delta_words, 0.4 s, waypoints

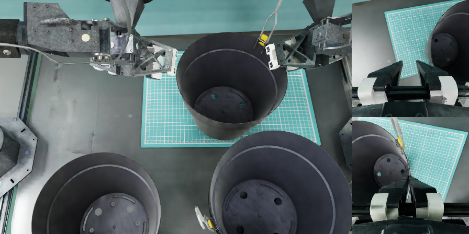R 216 570 415, -28 89 37, 95 19 26, 1. L -69 543 387, 21 89 41, 97 -14 -19, 27. Camera 767, -2 89 45, 100 2 0

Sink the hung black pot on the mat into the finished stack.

R right 43 up 162 near 20 tipaway 1 ccw 1 tipleft 1 close 1 L right 0 tipaway 0 open 1
